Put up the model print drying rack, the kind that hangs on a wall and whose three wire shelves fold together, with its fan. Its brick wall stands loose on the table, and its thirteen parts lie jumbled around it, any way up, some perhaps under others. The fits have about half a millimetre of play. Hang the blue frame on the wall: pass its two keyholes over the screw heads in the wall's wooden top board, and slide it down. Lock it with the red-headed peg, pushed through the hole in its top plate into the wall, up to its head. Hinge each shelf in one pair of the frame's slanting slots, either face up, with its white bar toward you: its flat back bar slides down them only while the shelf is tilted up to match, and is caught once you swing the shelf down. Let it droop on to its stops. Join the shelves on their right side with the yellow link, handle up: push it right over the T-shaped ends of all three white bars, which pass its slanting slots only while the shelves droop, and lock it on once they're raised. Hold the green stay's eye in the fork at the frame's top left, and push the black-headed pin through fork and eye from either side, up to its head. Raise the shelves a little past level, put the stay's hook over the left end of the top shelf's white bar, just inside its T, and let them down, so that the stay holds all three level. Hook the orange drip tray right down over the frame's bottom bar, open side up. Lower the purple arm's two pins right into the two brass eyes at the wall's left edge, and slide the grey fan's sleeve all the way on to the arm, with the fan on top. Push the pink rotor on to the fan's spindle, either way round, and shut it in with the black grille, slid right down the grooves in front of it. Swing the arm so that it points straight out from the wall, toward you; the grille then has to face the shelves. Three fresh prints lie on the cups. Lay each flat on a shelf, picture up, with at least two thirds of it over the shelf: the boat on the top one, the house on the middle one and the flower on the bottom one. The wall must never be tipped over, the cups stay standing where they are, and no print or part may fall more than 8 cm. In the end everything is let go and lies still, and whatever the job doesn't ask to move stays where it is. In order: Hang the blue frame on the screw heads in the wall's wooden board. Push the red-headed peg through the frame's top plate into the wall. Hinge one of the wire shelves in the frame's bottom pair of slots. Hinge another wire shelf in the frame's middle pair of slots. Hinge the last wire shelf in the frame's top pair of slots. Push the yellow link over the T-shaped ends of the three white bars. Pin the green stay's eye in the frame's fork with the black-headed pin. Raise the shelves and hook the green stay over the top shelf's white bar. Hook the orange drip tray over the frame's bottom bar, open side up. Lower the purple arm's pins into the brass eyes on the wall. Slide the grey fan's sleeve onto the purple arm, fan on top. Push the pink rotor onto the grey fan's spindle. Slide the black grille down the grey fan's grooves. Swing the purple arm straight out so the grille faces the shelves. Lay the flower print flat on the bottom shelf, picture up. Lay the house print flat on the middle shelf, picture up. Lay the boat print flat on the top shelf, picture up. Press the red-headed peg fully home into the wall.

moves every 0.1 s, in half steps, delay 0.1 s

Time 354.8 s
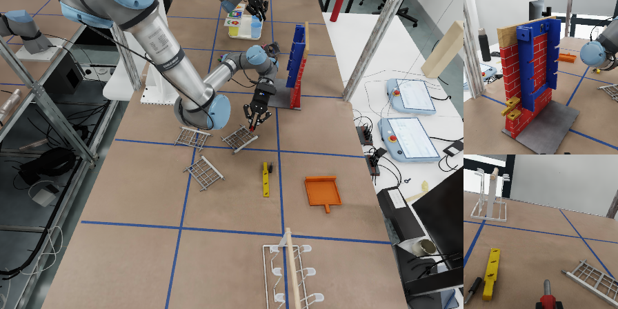C555 R524716432474540412405474517016 L544680592536550421409500458021

R536386673471426564490
R542386672471426564490
R552386671471426562490
R558388671471426562490
R566388670471426562490
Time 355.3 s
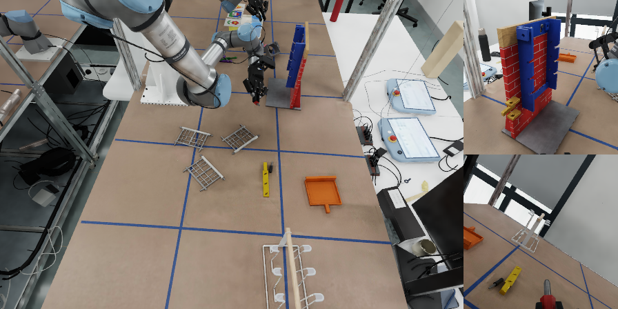C555 R529699458500521402418445488016 L544680592536550421409500458021

R572390669471428560490
R579392666473428559490
R585392665473428559490
R591394663472430558490
R597396660472430558490
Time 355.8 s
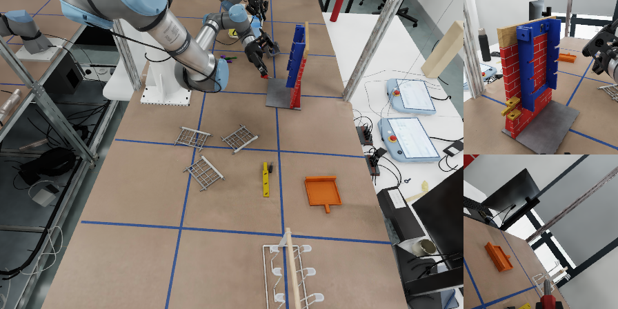C555 R540683482532512406448420472016 L544680592536550421409500458021

R600402652474434553490
R603406643476438551490
R594420616480450540490
R581436593484460532490
R566452565488472521490
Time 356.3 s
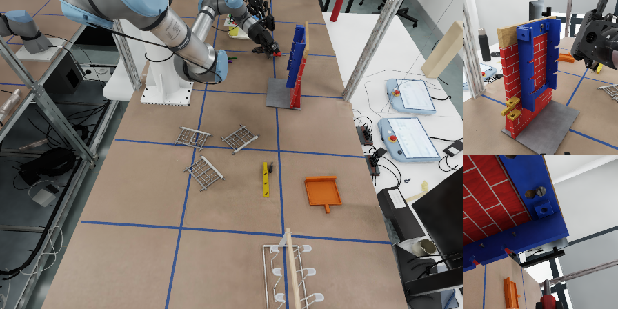C555 R555670503558514419482406471016 L544680592536550421409500458021

R555462544494480515490
R544472529495486511490
R539478522497490506490
R536482514498494504490
R535486508
